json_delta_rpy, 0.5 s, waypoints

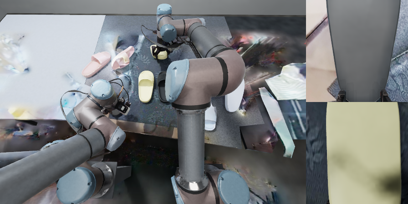R 760 -49 87, -6 -2 -100, 23 -97 1, 74. L 363 236 67, 14 13 -98, 58 -82 -2, 50. Camera 78 3 764, 44 1 -90, 2 -100 0

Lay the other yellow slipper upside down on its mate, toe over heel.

{"right": {"position": {"x": -71.2, "y": 56.4, "z": 173.0}, "rotation": {"roll": -1.3, "pitch": 1.4, "yaw": -26.0}, "grip": 0.38}, "left": {"position": {"x": 0.0, "y": 0.2, "z": 0.1}}}
